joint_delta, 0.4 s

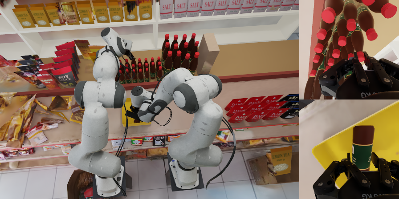R joints -16 23 45 -145 -41 156 93, 359 22 22, 0 1 -100, 45 89 1, 55. L joints -22 35 15 -86 -39 130 78, 743 42 206, 19 -39 -90, 90 43 0, 19. Camera -161 -16 1234, 47 -3 -88, -8 -100 -1

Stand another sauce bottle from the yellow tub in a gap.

R500499501500500499501500 L504512492493487519516481
